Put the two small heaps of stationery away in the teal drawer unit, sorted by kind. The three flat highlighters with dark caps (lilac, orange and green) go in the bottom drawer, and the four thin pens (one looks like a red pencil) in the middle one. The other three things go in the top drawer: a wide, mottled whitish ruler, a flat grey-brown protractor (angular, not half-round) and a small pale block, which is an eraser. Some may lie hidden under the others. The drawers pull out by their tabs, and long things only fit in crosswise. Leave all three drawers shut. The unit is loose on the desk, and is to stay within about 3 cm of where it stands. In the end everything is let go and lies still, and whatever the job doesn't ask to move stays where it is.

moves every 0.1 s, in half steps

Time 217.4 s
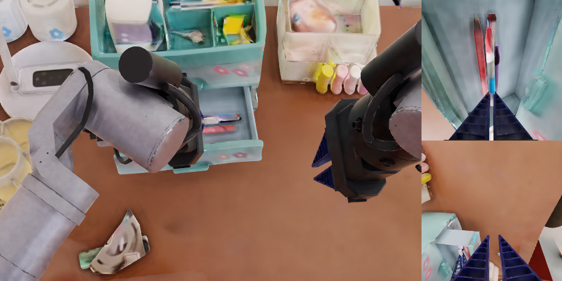C564 R534685326482597515510517402017e598629271 L495695350521588543490458590007e443634264

hold
hold
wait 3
L500500500500500500514
L500500500500500500508
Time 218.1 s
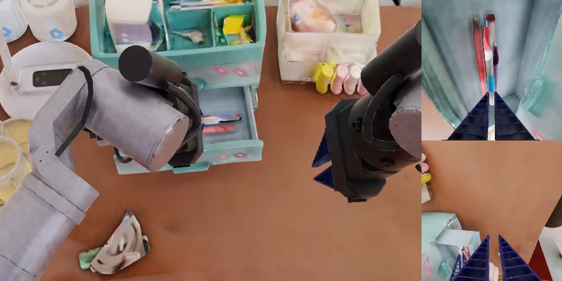C564 R534685326482597515510517402017e598629271 L495695351521588543490458590013e443634264

hold
hold
hold
hold
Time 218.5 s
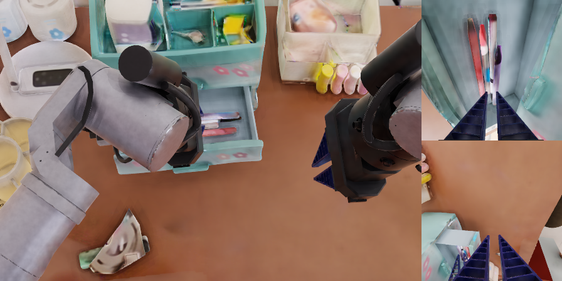C564 R534685326482597515510517402017e598629271 L495695351521588543490458590015e443634264

hold
L500474488
L502448476
L502438464505512509500
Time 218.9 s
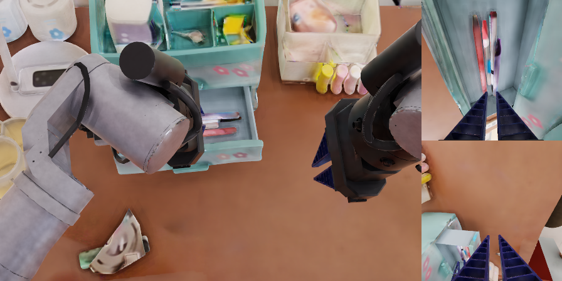C564 R534685326482597515510517402017e598629271 L495689347520588543493458590015e441633264

L500442455507522517500
L497466459511536532500
L494486464515548543500
L494494466515550545500
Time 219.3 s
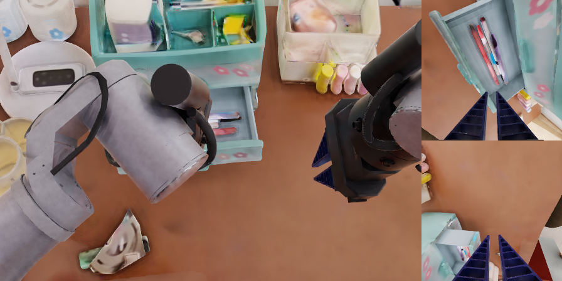C564 R534685326482597515510517402017e598629271 L494683339511588545529454584015e436631265

L492498464515550545500
L492502466515552545500e494496499
L493506468514552547500e496498499
L495514473515550545500
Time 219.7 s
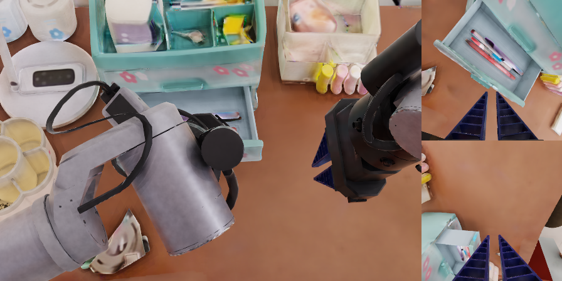C564 R534685326482597515510517402017e598629271 L492684332500585553572463559015e435629265

L495518479515550545500
L494526485512550547500
L498530487512550547500
L497528491512542537500
